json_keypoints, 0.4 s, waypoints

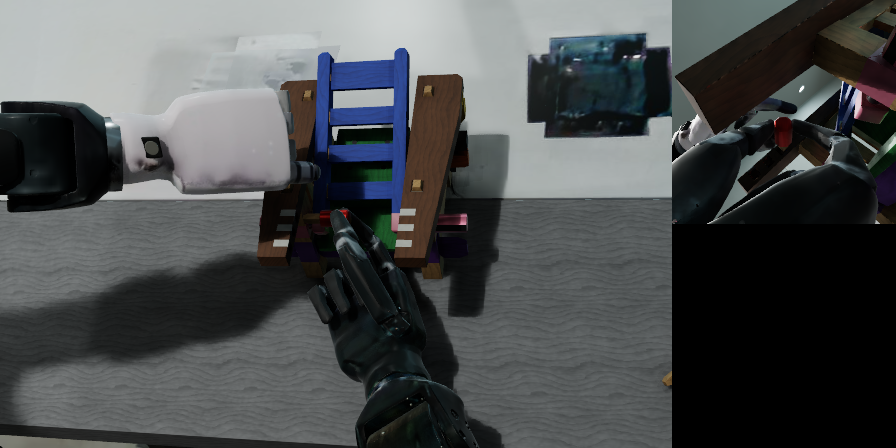R 438 8 119, 62 48 62, 70 1 -71, 13, tips 3 93 172, 5 131 183, -7 91 119, -28 92 121, -46 95 119. L 466 65 142, 50 1 -87, 3 -100 0, 47, tips 14 97 165, 16 166 170, 22 103 108, 41 105 108, 58 110 105. Camera -27 -184 720, 58 25 -77, 16 -97 -19
{"right": {"points": [363.7, -49.6, 44.9, 426.5, 8.2, 130.8, 449.6, 8.5, 107.5], "thumb": [2.7, 92.8, 171.6], "index": [5.2, 130.7, 183.1], "middle": [-7.4, 90.6, 119.1], "ring": [-27.5, 92.3, 121.5], "little": [-45.9, 95.0, 119.3]}, "left": {"points": [405.7, 63.5, 245.5, 466.6, 31.5, 141.7, 464.7, 98.1, 141.5], "thumb": [13.6, 96.8, 165.1], "index": [15.9, 165.6, 170.1], "middle": [21.7, 102.8, 107.9], "ring": [41.3, 105.4, 108.4], "little": [57.9, 109.9, 104.6]}}

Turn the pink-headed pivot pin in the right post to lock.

{"right": {"points": [359.7, -47.0, 48.5, 429.3, 9.1, 129.2, 443.1, 9.4, 114.6], "thumb": [2.7, 92.7, 171.7], "middle": [-7.3, 90.6, 119.1]}, "left": {"points": [405.1, 63.4, 244.4, 465.9, 28.1, 140.7, 464.5, 100.4, 140.4], "thumb": [13.6, 97.2, 165.1], "index": [15.9, 165.1, 170.2]}}
